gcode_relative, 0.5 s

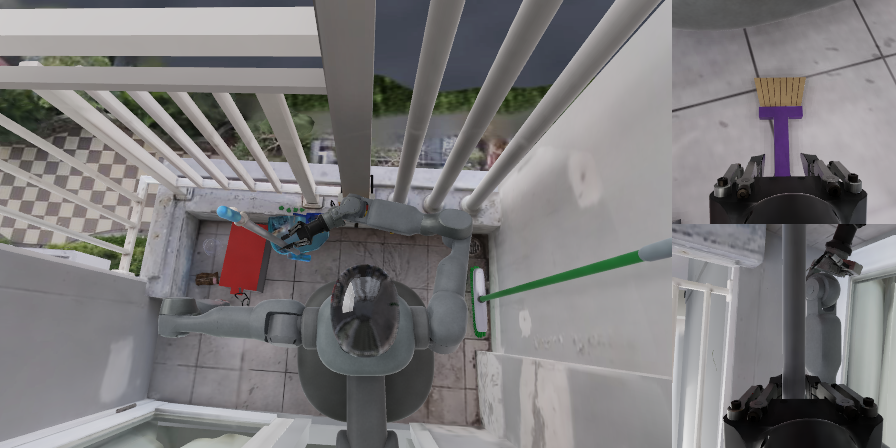R 270 309 504, -46 88 -10, -88 -47 -8, 23. L 5 454 57, -11 -37 -92, -96 28 0, 40. Camera -11 6 1834, 26 7 -96, 4 -100 -7

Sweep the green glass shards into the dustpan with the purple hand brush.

T1 G91 G1 X0.0 Y0.0 Z0.0 A0.0 B0.0 C0.0 S0.0
T2 G91 G1 X-4.0 Y-11.0 Z-24.3 A-0.1 B0.0 C0.0 S38.7
